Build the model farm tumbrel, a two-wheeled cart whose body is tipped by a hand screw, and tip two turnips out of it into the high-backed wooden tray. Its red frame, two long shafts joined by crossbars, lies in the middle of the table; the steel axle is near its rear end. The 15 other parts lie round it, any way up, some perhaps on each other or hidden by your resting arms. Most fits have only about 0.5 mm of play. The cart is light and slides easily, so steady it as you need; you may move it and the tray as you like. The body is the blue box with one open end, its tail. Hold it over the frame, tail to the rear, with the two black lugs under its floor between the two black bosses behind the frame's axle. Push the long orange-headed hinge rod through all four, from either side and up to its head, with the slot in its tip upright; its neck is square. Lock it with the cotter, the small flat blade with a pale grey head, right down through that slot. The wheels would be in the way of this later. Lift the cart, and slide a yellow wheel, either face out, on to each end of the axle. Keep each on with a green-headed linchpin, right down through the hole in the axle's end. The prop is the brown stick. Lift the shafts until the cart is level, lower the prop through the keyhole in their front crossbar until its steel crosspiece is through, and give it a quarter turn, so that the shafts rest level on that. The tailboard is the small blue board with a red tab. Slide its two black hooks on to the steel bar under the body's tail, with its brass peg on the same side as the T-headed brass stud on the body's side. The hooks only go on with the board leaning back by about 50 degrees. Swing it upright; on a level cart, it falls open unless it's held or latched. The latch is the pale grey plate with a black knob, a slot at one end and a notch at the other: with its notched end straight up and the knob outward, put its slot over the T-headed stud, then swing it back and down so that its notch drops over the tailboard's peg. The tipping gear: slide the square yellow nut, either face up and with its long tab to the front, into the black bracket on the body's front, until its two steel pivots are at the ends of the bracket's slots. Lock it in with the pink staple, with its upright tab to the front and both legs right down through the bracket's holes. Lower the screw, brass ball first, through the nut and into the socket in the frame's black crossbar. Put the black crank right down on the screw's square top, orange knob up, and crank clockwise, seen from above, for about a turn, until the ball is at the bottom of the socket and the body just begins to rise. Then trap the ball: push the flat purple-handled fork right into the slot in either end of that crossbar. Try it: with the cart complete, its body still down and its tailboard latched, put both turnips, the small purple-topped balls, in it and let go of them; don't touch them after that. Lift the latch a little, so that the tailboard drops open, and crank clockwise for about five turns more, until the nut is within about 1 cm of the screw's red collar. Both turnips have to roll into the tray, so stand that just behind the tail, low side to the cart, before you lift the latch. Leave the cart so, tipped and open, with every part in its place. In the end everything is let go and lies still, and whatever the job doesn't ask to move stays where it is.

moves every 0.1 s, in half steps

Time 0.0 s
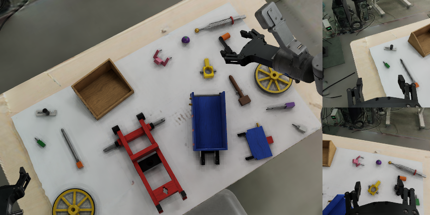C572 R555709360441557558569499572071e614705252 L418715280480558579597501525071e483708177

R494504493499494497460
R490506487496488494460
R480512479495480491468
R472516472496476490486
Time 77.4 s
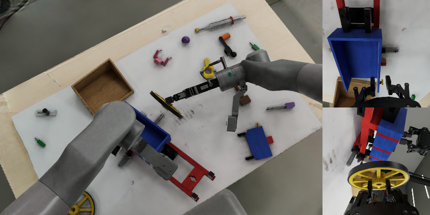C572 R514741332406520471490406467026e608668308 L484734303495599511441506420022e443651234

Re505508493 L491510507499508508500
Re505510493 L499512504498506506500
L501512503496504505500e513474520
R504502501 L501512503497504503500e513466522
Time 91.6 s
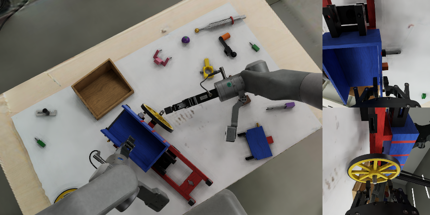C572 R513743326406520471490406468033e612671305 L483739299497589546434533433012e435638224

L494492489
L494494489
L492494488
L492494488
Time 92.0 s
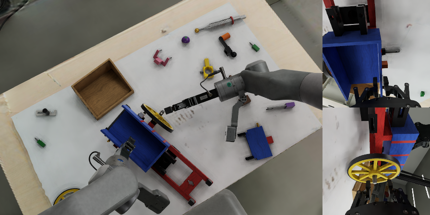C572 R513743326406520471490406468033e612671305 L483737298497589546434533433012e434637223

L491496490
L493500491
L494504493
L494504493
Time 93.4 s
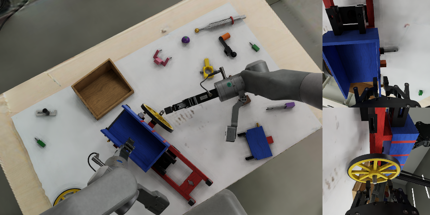C572 R513743326406520471490406468033e612671305 L482736297496589545434532432012e434636222

L496502499
L496502499
L496502499
L496502499
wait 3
L494482493498502499527
L488464487496502500527
L475448475491504501518
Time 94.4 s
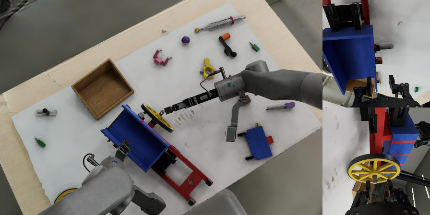C572 R513743326406520471490406468033e612671305 L480732294496591542433529432037e433633219

L465440463487508501500
L454454458485508500500
L453472456485508500500
L453482451482506502500
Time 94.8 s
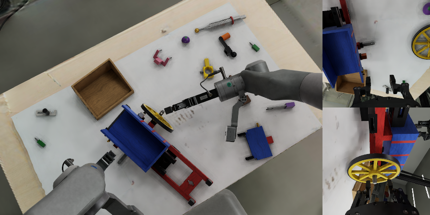C572 R513743326406520471490406468033e612671305 L471725284498595530429520433039e430626208

L453496451482508502500
L452510453483508500500e490508461
L450518452481506499500e490514466
L456530454483506500500
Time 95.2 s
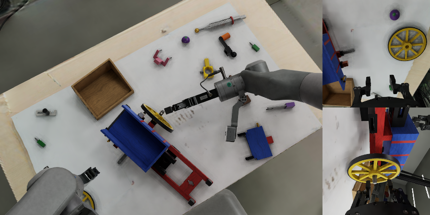C572 R513743326406520471490406468033e612671305 L461726274499598517425511435039e428627201

L459540456483506500500
L463546453484506498500
L466552461486506499500
L474554468488504497500
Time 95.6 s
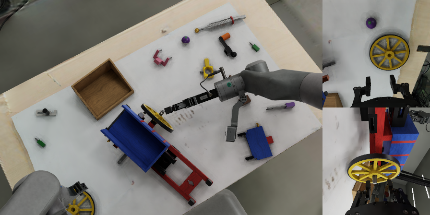C572 R513743326406520471490406468033e612671305 L453736266501600507422505438039e427629200

L482548476492504499500e496532499
L485540477494504500500e497530497
L495524485
L497520492496500499500
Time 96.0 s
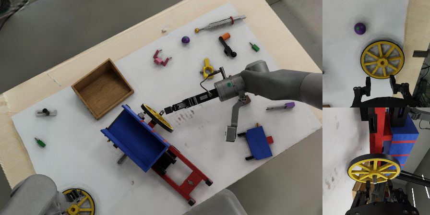C572 R513743326406520471490406468033e612671305 L450742263501600503421503439039e427633199

L497524492
L499524491
L500520494
L500516496498502499500
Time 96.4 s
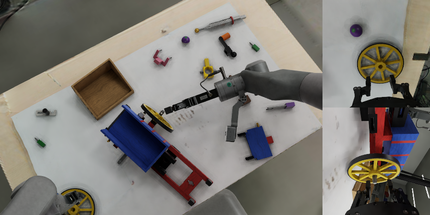C572 R513743326406520471490406468033e612671305 L449746262501600502421502439039e427635200

L500516496
L500516494e499518497
L500516494496500499500e499520497
L502512494
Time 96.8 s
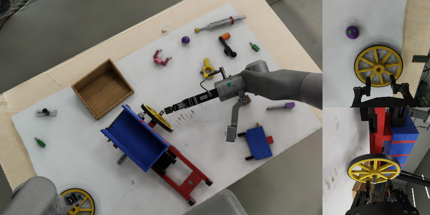C572 R513743326406520471490406468033e612671305 L448748261501600501420502439039e427637200

L503506499
L504502500
hold
L504502500
L504502500
L504502500
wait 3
L500510500
L502520501
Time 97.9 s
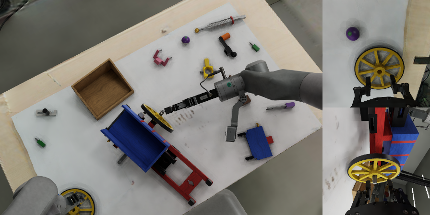C572 R513743326406520471490406468033e612671305 L449750261502600501420502440039e427638201

L500526500
L499526497
L497524497499498502494
L499522497499498502494
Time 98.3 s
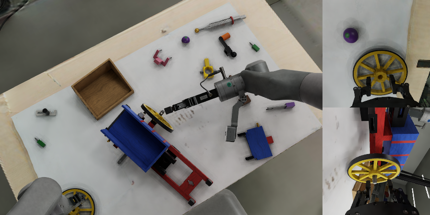C572 R513743326406520471490406468033e612671305 L449755261501600501420501439036e427640203

L499518497
L498516499
L498510499
L499506497
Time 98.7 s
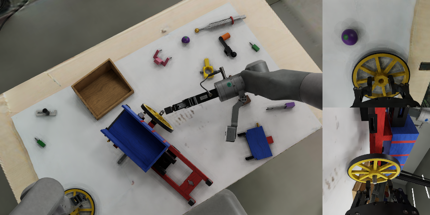C572 R513743326406520471490406468033e612671305 L449757261501600501421501439033e428642204

L496504499500500500480
L496504499500500500480
L498502499500500500487
L499502497500500500487
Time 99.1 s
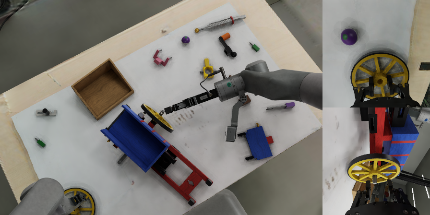C572 R513743326406520471490406468033e612671305 L449757261501600501420502440027e428642204

L499502497500500500487
L499496497
L499490497
L498478499
L497470501
L497462503
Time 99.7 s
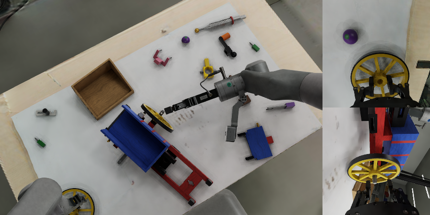C572 R513743326406520471490406468033e612671305 L449753261501600500420501440027e427640202

L497458503
L499472504
L499490504
hold
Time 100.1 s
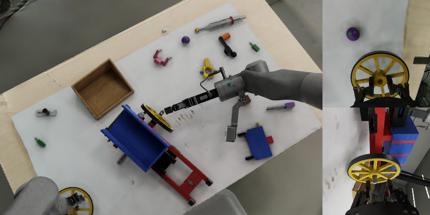C572 R513743326406520471490406468033e612671305 L449749261501600501420501440027e427638200

hold
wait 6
R498486499505500493485 L503494503504498495490
R494472498509502488485 L505488504510496491490
R491454494513504484490 L509484510516494487490
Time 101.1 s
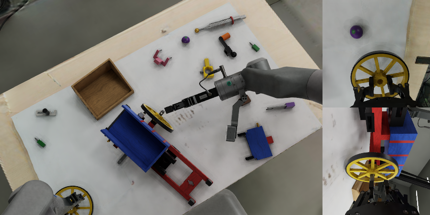C572 R513741326408528474482408464019e617666306 L450748262506600506422508438027e427638196

R487448489516504481500 L513482511518494481490
R484444487520504478500 L514482514522494477490
R482446486521502474500 L513482516525492475490
R481448484519502473500 L516486513523490475490
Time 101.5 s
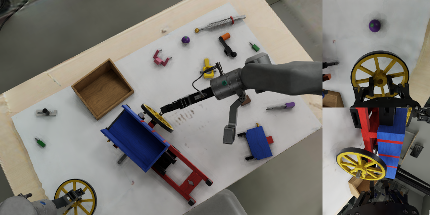C572 R510732324415549482463420453018e626655306 L453743266522595524429532438027e426638186

R479454483520502471500 L518490514521492474490
R480462481522500472500 L518494514521492474490
R477462482521500474500 L514496514521492474490
R479470483520500471500 L516500515519492473490
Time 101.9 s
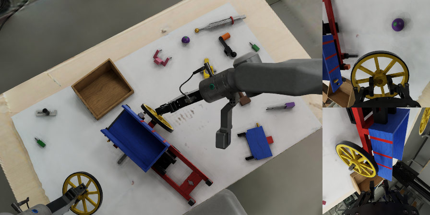C572 R508727321429570493445439443018e626649308 L457741270538583541441556442027e427641180

R476470480518498471500 L516502515519492473490
R476474480518498471500 L517502516520494471490
R475476481520496471500e445500524 L518504514520494471490
R476480480518496471500e435502524 L519508516517494472490e503534503
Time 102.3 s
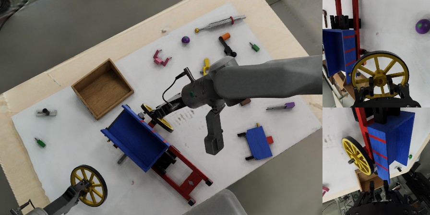C572 R505723319448585504433462436018e617647312 L461740275552565555457576450027e427645180

R475484477516498470500 L521510517517494472490e503538510
R476488480517496468500 L523510518518494471490
R475490481517496468500 L523514518518496471490
R475494486515496467500 L524514520518496471490
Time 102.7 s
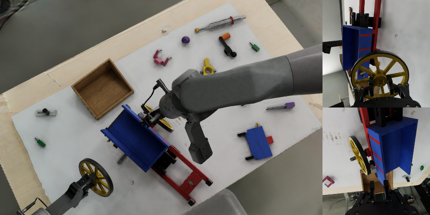C572 R501721315470594514427487432018e599645316 L466740280562543566478590462027e428653185

R478498485515496467500 L527516519517496472490
R479504487515498467500 L528518522517498472490
R480508486513498467500e390456491 L528518522518498471490
R487504490507498481500e428450491 L519516512509498482490
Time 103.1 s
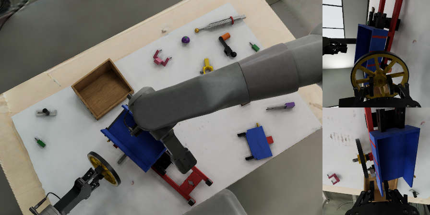C572 R498723312492597522428509431018e579640316 L471741285567521571497597474027e431663193

R490500503510496485500 L517518507505500487490
R495510502508498480500 L516510515510500485490
R490512494507498481500e435472479 L521514513509500484490
R493508495505500487500e445462480 L516512509505500487490
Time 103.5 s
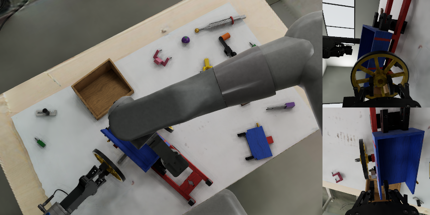C572 R497725312504596526430521431018e568634313 L473743287568509573507598481027e435670198

R495504502506498490500 L512510507506500491490
R495508502506498490500 L510510508505500493490
R497512497504500491500e461478480 L510510506503500493490
R498512495502500490500e459470477 L512508507504500491490e520532504
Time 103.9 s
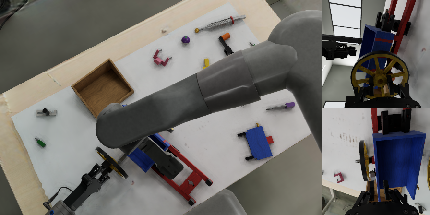C572 R497727311511595528432528432018e561630309 L475744289568503573513598484027e438675201

R497506507506498490500 L512508507506500491490e523536503
R497506503502498494500 L507506505502498494490
R499504497e487482490 L504506500
R500502496e488482491
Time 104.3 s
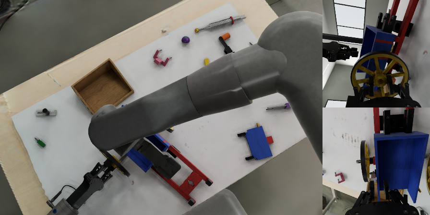C572 R496727312514595529434531432018e557628307 L476744290568500573516598486027e440679201

R499496502 L503502497
hold
hold
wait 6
R501510503
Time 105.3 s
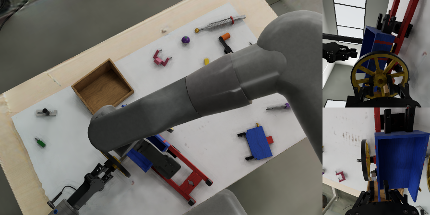C572 R496727312514594530434531432018e556627306 L476745290568499573516598486027e440679201

R504520506502500501500
R506526507e490494492
R506528507e487492490
R504520512503500499493
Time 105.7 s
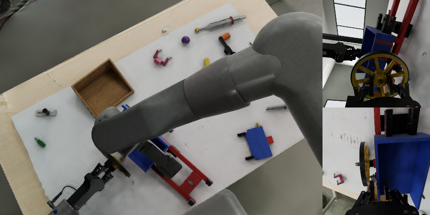C572 R497732313513594531434532432017e555626305 L476745290568499573516598486027e440679201

R503520510500500500493
R502518505500500500495
R503514503
R501510503
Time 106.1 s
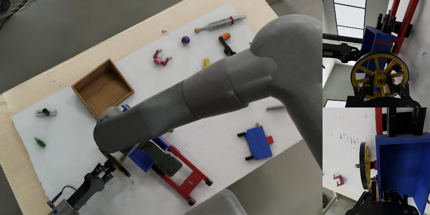C572 R498735315514594531434532432012e554628305 L476745290568499573516598486027e440679201

R500508500
R500504500500500500488
R500502500500500500488
hold
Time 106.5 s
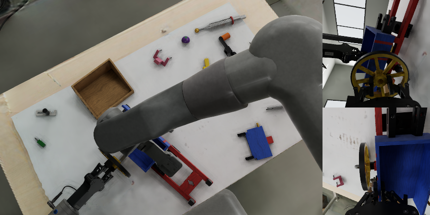C572 R498736315514594531434532432005e554628306 L476745290568499573516598486027e440679201

R500502500500500500496
R500502500500500500495
R501498503499500504495
R505494504498500506495
R507492505497500507495
R507490505497498507495
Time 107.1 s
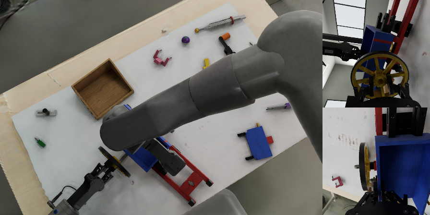C572 R499735315510595530433528431005e557627307 L476745290568499573516598486027e440679201

R508488507496500509495
R510490508496500511495
R509490510497500514495
R509488510497500514496
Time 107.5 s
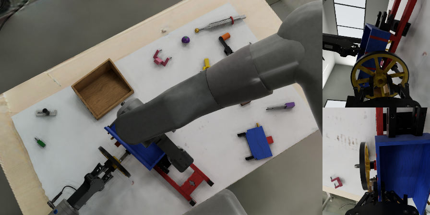C572 R501734316502596527432521430005e565625310 L476745290568499573516598486027e440679201

R511488511495500513495
R511490511495500513495
R509490510497500514496
R510488508497498514496
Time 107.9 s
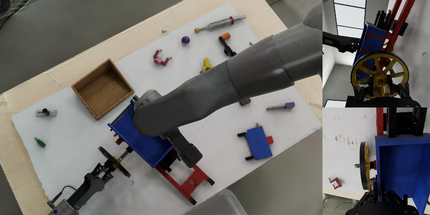C572 R503733317493597523431512429005e573623313 L476745290568499573516598486027e440679201

R506490507499500508495
R505492509499502508495
R503492508498500510496
R505492509497500507495
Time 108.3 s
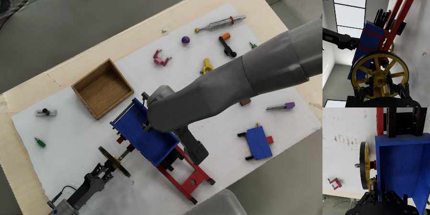C572 R505732317487597521431507428005e579623315 L476745290568499573516598486027e440679201

R505490509496500509495
R505490509497500512496
R504490510498500510495
R502492507
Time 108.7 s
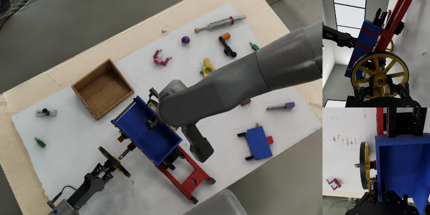C572 R506731318482596519431501428005e584623315 L476745290568499573516598486027e440679201

R498494506
R497494503
R497494503
R497494503
R496496505
R496496505
R497496503
R497496503
R497496503
R497496503 L500502500
R497496503 L500504500501502498490
R497496503 L498506499
